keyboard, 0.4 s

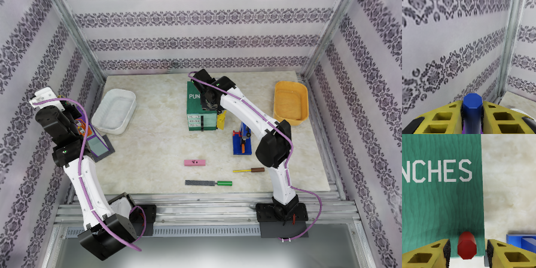R 38 765 572, 3 88 47, 100 -4 -1, 32. L -491 571 450, -56 9 82, 82 0 57, 15. Camera 957, -2 87 49, 100 2 0

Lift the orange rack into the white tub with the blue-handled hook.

R> d3 r23 s22 i1 j1 x1 L> d2 r6 w47 i2 q5 x15
